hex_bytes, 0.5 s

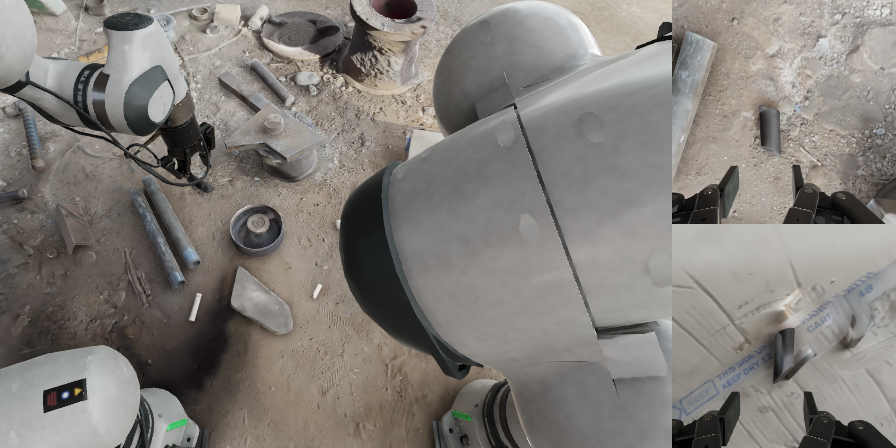R 361 661 404, 1 100 0, 70 0 -71, 56. L -290 676 516, 0 100 0, 55 0 84, 48. Camera 759, 3 87 49, 100 -4 0

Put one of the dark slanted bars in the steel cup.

84F85E8008087FF8305F880080080080080080075E
